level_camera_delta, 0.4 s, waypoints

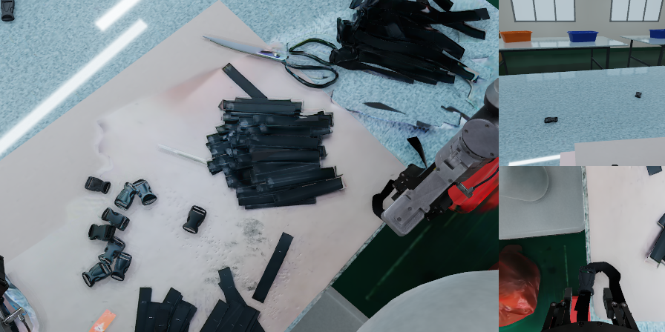R 264 923 242, -21 96 -16, -68 -3 73, 40. L -411 837 119, -59 29 76, 79 -2 61, 69. Camera 985, 0 95 31, 100 0 0

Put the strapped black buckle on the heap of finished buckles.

R496543495509507499499
